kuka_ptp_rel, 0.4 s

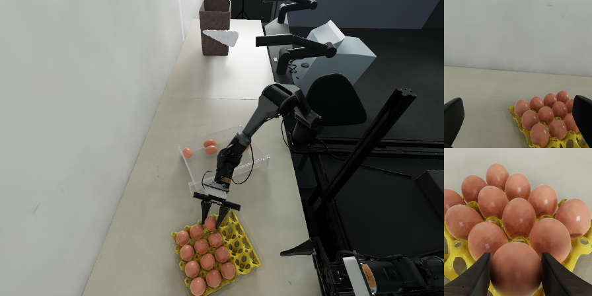R joints 37 133 -80 -68 -37 49, 377 129 66, 23 85 -47, 95 -30 -9, 42. L joints 6 1 1 -1 10 -3, 185 309 224, 99 8 -12, 9 -99 5, 98. Camera 330 399 736, 3 -66 -75, -100 -5 0

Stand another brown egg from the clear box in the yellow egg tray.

R: PTP_REL {A1 0.07, A2 0.01, A3 -0.19, A4 -0.21, A5 0.12, A6 0.50}
R: GRIP(52.1)
